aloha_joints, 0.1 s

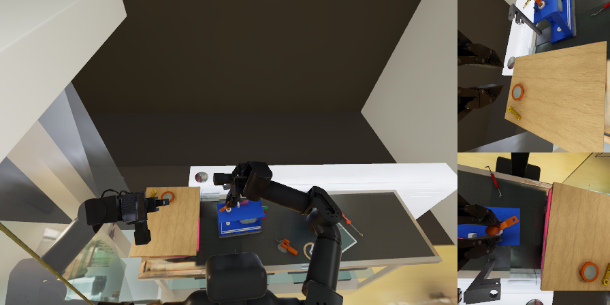R joints -96 -28 79 -100 -20 63 80, 472 -14 230, -4 28 -96, 99 14 0, 18. L joints -115 84 -88 -120 -17 -46 -67, 435 279 314, 57 -16 -81, -1 98 -20, 31. Camera -85 24 1179, 68 -4 -73, -3 -100 2
[-2.014, 1.468, -1.544, -2.091, -0.296, -0.805, -1.170, 0.30, -1.681, -0.490, 1.383, -1.738, -0.342, 1.104, 1.400, 0.17]

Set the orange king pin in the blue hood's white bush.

[-2.014, 1.468, -1.544, -2.091, -0.296, -0.805, -1.170, 0.30, -1.666, -0.490, 1.388, -1.742, -0.339, 1.102, 1.387, 0.00]
